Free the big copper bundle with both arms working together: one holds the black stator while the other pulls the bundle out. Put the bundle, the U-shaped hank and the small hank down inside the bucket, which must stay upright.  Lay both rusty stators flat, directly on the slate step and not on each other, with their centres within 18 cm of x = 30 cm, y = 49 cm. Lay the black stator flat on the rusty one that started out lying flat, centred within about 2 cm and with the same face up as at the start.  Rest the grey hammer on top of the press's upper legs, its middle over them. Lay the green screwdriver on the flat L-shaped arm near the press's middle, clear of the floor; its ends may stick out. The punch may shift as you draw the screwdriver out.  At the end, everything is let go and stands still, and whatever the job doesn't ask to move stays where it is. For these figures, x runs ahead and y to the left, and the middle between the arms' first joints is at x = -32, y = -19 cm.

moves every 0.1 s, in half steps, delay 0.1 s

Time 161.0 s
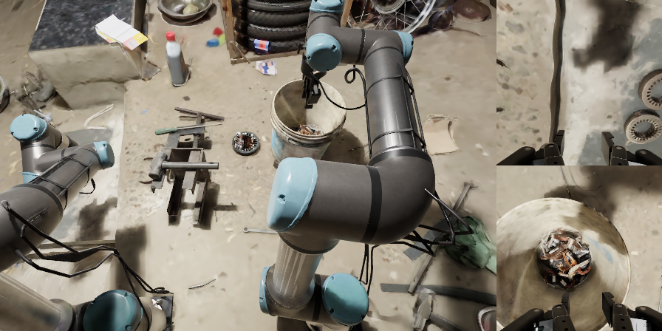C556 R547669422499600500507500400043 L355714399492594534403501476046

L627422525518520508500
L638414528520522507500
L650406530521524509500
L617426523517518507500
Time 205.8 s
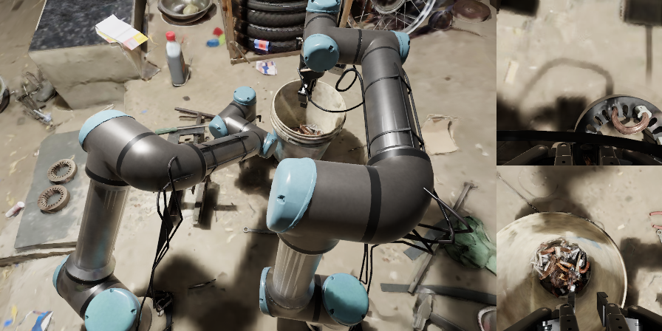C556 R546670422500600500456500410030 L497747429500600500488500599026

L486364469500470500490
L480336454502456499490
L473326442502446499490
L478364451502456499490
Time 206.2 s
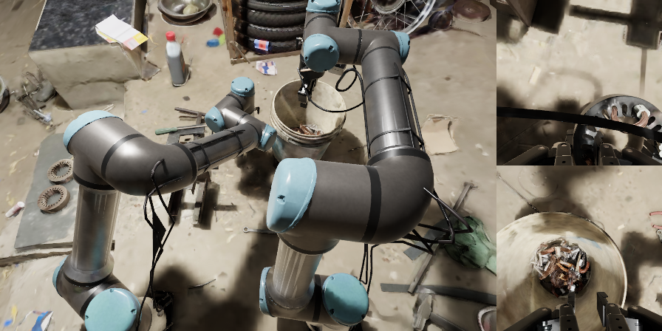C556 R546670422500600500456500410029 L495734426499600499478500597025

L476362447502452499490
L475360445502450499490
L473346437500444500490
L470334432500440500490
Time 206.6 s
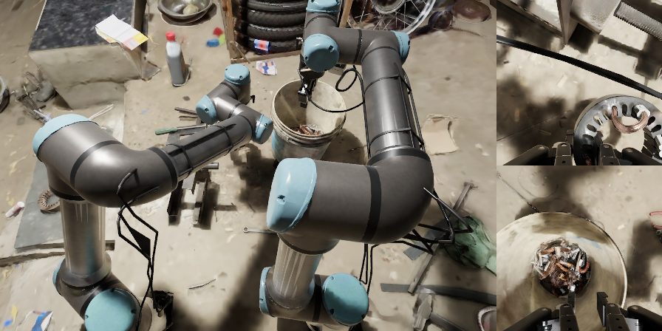C556 R546670422500600500456500410029 L492717419499600500458500591025

L478370446500454500490
L477364444502452499490
L475358445502450499490
L471344438502444499490
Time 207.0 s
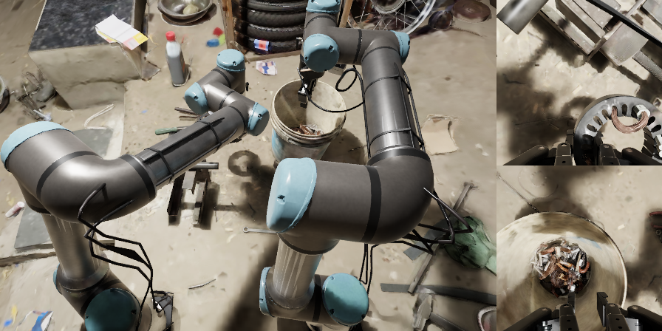C556 R546670422500600500456500410029 L489700412499600499439500579025

L468330433502440499490
L476366447502452499490
L478376451502456499490
L480386454502460499490
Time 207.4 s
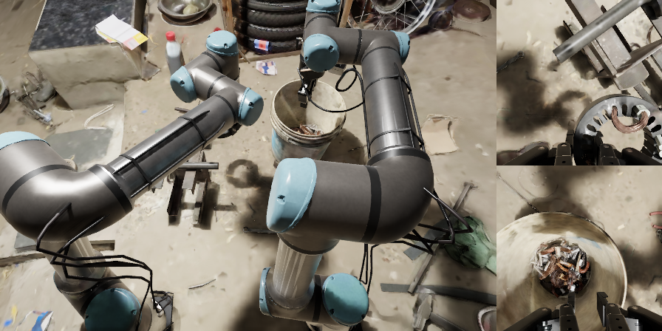C556 R546670422500600500456500410029 L485683405499600499423500563025

L486412465502470499490
L491436475502480499490
L496460484502488499490
L498476492
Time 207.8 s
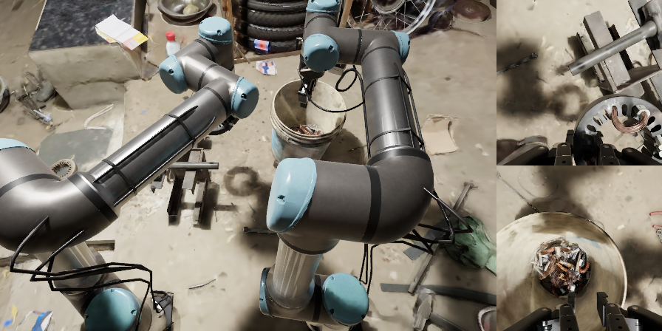C556 R546670422500600500456500410029 L483672400499600500415500552025

L500486496
L502490499
L502492499
L502492499
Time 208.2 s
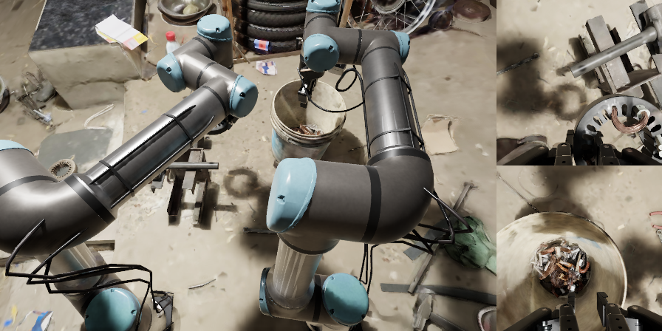C556 R546670422500600500456500410029 L483671400499600500414500551025

L493498508
L470514528502498499490
L428538561502494499490
L375572597500490500490
L316606626500486500490
L341590606500488500490
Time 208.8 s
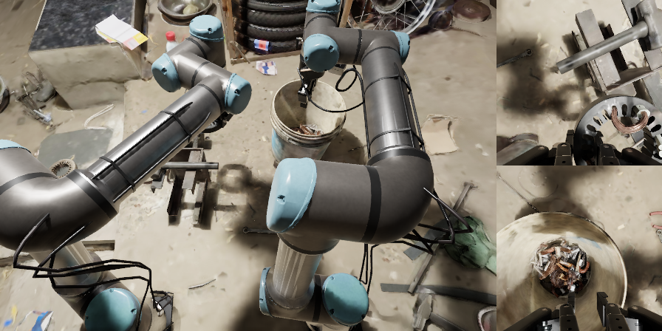C556 R546670422500600500456500410029 L475675406500600500413500549025

L292614616500486500490
L238636616500482500490
L279614592500486500490
L217640586502482499490
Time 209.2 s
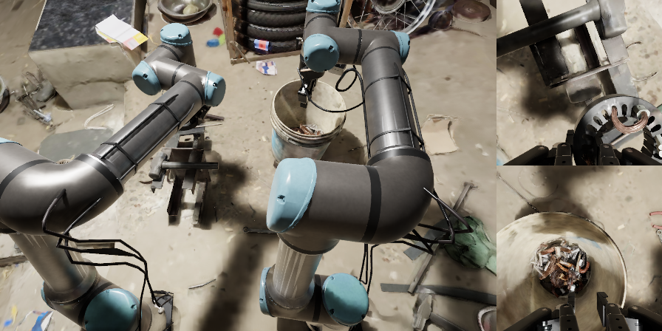C556 R546670422500600500456500410029 L451689420499600499410500543025

L283604557502486499490
L219632547502482499490
L283602528500486500490
L213632511500484500490
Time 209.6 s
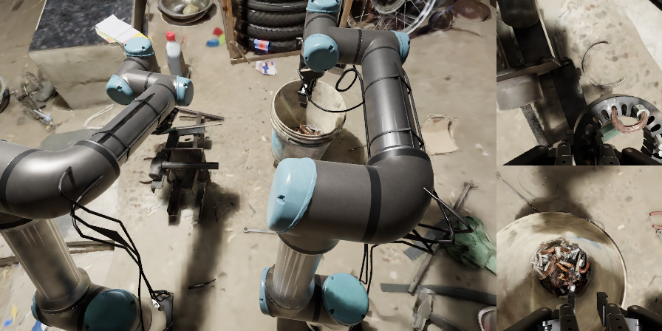C556 R546670422500600500456500410029 L421704429500600500407500537025

L279602503500488500490
L210634476500484500490
L276602475500488500490
L217630443500484500490
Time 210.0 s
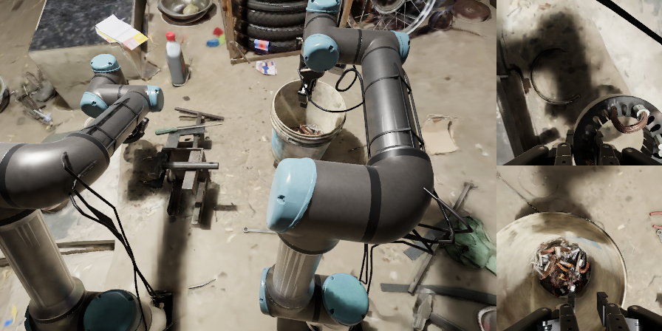C556 R546670422500600500456500410029 L390718430500600499405500531025

L285600450502488499490
L233626414502484499490
L298596429502488499490
L260616391500484500490
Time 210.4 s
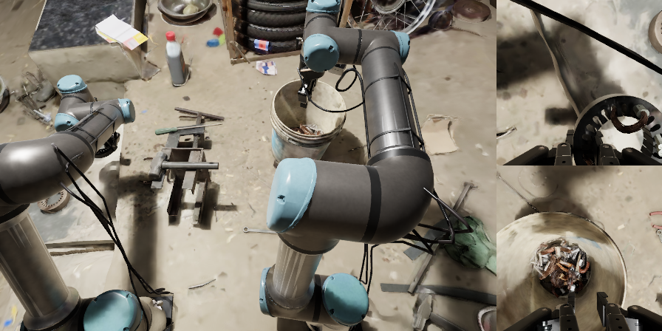C556 R546670422500600500456500410029 L360732423500600499403500526025

L319588413501488502490
L292604380501486502490
L285612357501486502490
L329590381500488500490
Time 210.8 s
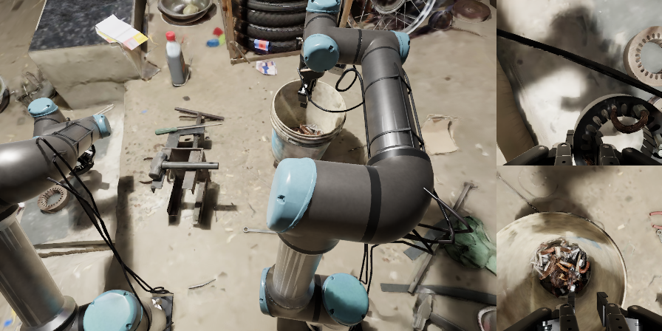C556 R546670422500600500456500410029 L335745411500600499402500520025

L333588372500488500490
L360576380500490500490
L390562400500492500490
L423542428
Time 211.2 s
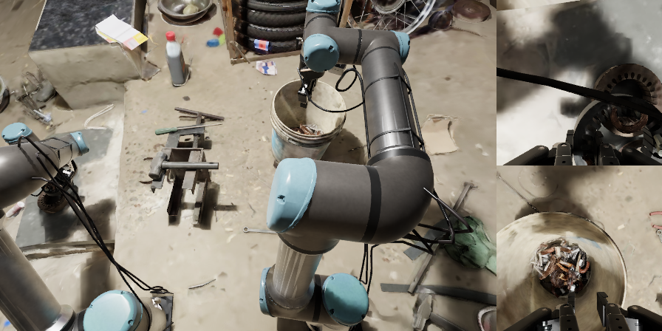C556 R546670422500600500456500410029 L314756396500600499401500515025

L454526457
L474512477
L488504491
L494500497
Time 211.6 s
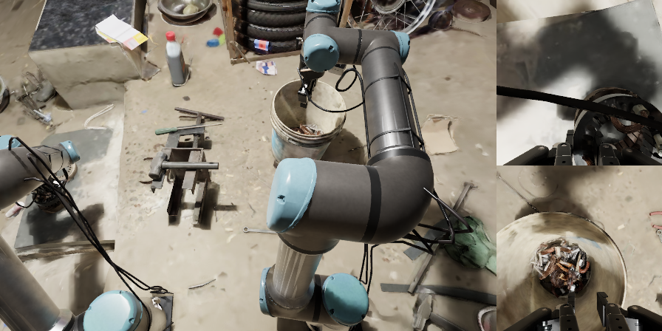C556 R546670422500600500456500410029 L307760389500600499401500513025

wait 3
L498500501
L498502501
L500506500
L500508500
L500508500
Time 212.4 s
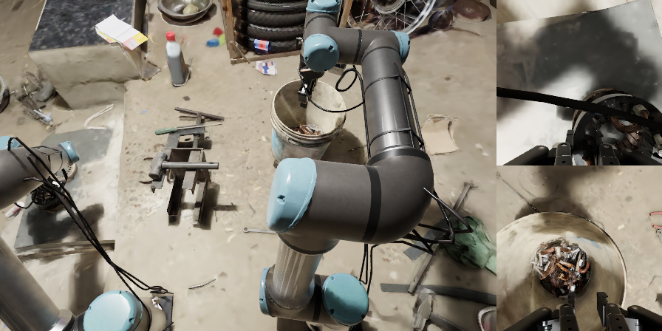C556 R546670422500600500456500410029 L307761389500600499401500513025

L501508502
L501508502
L501508502
L501508502
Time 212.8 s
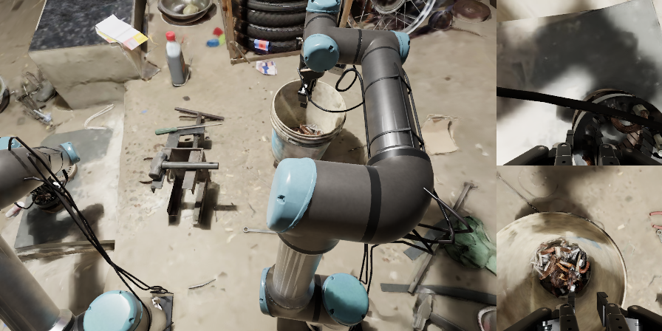C556 R546670422500600500456500410029 L307762389500600499401500513025

L501508502
L501508502
L501508502
L501508502
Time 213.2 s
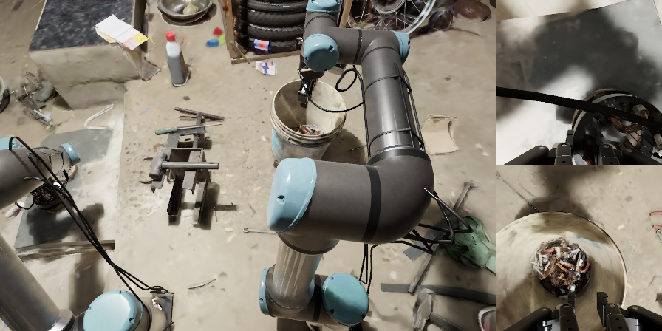C556 R546670422500600500456500410029 L307762389500600499401500513025

L501510502
L501508502
L501508502
L501508502
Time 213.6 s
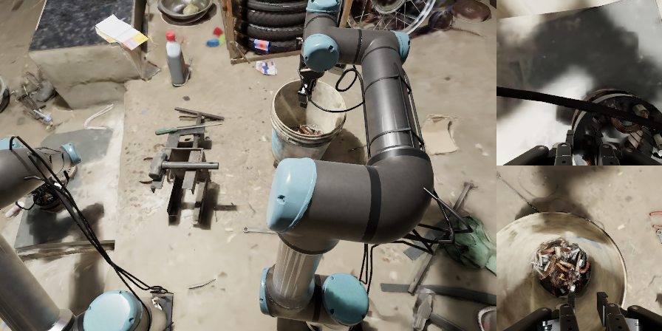C556 R546670422500600500456500410029 L307763389500600499401500513025

L501508502
L501506502
L501506502
L501506502
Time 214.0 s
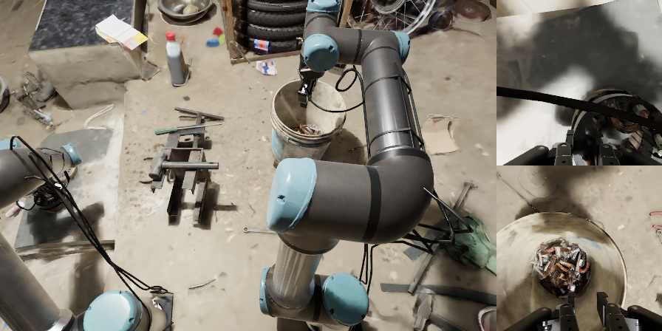C556 R546670422500600500456500410029 L307764389500600499401500513025

L501508502
L501506502
L501506502
L501506502
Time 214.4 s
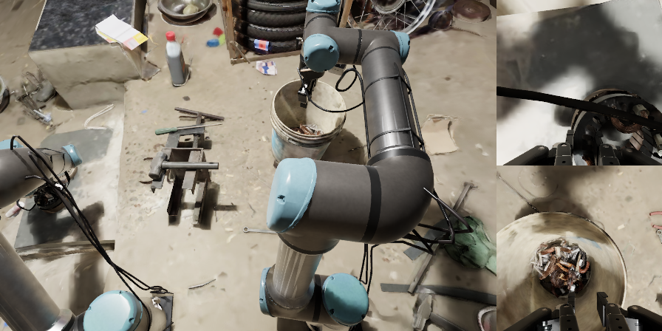C556 R546670422500600500456500410029 L307765389500600499401500513025

L501508502
L501508502
L500500500
hold
hold
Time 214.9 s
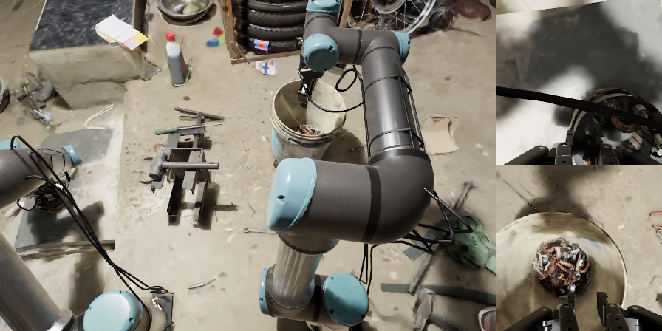C556 R546670422500600500456500410029 L306765389500600500401500513025

hold
L502498499500500500522
L502498499500500500522
L502498499500500500522
L502496499500500500522
